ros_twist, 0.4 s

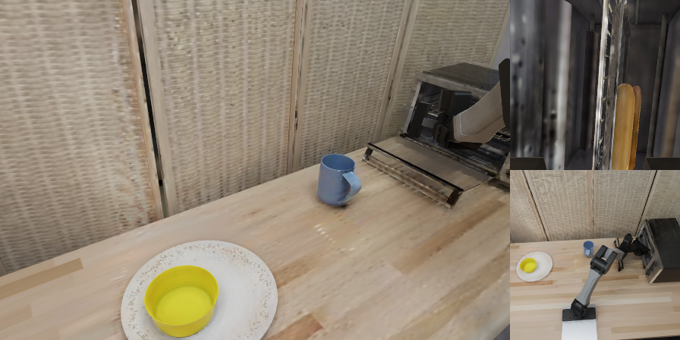R 366 -489 123, 23 -94 -24, 7 -23 97, 23. Camera -2 468 497, 71 -48 -52, -55 -84 2

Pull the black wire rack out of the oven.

twist: {linear: {x: 0.002, y: 0.001, z: -0.003}, angular: {x: 0.00, y: -0.01, z: -0.01}}
gripper: {position: 0.000}
